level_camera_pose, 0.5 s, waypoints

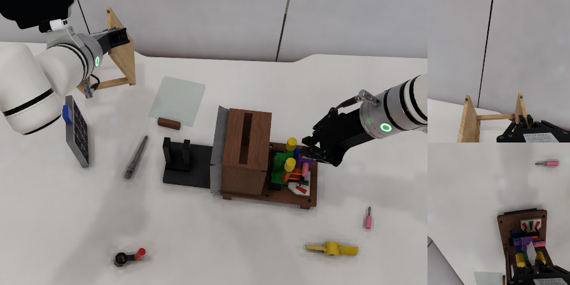R 151 642 322, -49 86 13, -23 2 -97, 14. L -175 602 517, 7 62 78, 97 -21 8, 6. Camera 776, 0 89 46, 100 0 0
R538661331451586513477502403014 L456650379507562578597479508006

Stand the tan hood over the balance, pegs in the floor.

R536643325431571515453471417027 L464626362519536591572432512000
